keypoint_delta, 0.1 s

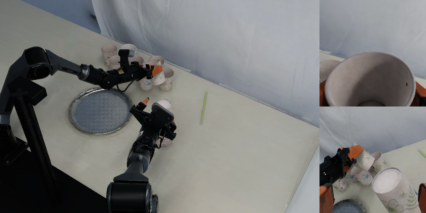R -3 981 917, 22 21 95, 81 51 -30, 91. L -25 1046 1197, 81 23 54, 57 -51 -64, 68. Camera 1215, 0 72 69, 100 0 0

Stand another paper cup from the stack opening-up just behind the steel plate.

R502513498487530499513495496 L507504495495526503495491505
